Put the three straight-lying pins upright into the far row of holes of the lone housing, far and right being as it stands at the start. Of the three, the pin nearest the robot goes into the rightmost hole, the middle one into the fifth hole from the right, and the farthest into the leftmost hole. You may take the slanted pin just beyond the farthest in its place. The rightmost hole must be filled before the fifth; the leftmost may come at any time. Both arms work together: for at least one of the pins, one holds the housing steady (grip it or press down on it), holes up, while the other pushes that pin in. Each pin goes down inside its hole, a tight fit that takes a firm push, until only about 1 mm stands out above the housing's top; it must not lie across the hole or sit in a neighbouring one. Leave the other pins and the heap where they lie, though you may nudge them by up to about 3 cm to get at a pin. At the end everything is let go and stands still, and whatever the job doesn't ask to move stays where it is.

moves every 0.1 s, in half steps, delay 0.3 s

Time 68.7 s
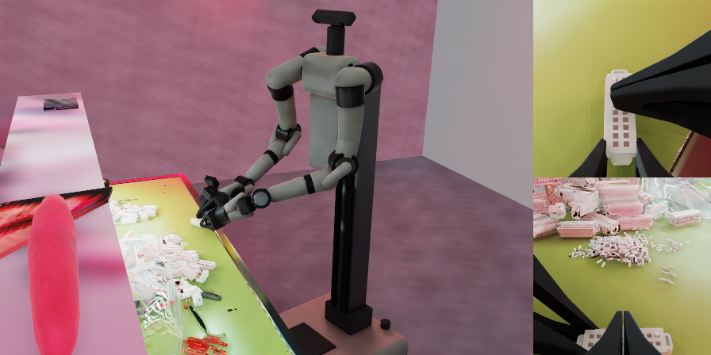C520 R439696693446514417416500555001e521645783 L443703692430553548557500582016e560641674

L503504502
L503504500
L503506500
L503504500
hold
L503504500
L503504500
hold
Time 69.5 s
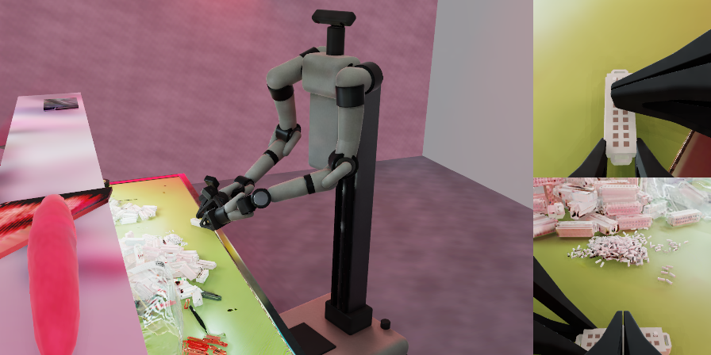C520 R439696693445514418417500555001e521645783 L443703692430553548557500582016e560641674

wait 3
R498502499
hold
R497500498
R497500498
hold
hold
R500504500
hold
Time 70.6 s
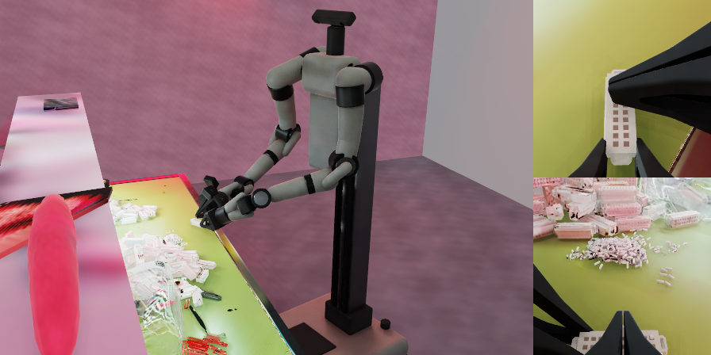C520 R439696693445514418417500555001e520645782 L443703692430553548557500582016e560641674

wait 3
R500504500
R500506500
R500508500
R498506499
R498506499
R501508498
R503508500
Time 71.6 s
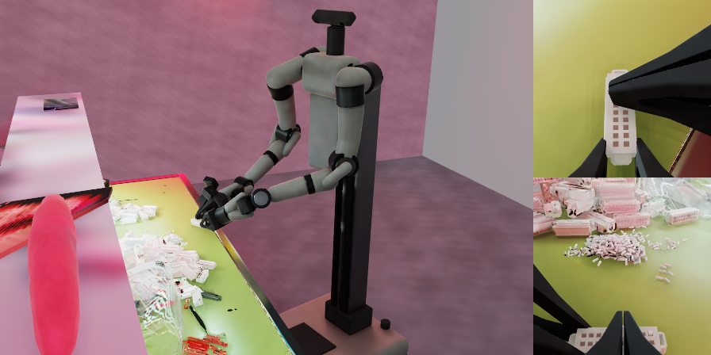C520 R438697693445514418417500556001e520645782 L443703692430553548557500582016e560641674

R503506500
R502506501
R503506502
R503506500
R502504501
R502504501
R502504501
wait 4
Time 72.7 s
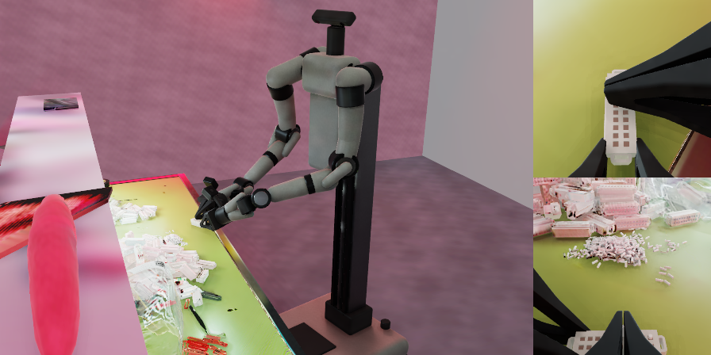C520 R438697693445514418417500556001e520645781 L443703691430553548557500582016e560641674

R503502500
R504502501
R506502499
R506504499
R504504501
hold
hold
R503502500
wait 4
R502502501
R503502502
R502504501
R499504502
R499506502
R498504503
R498506503
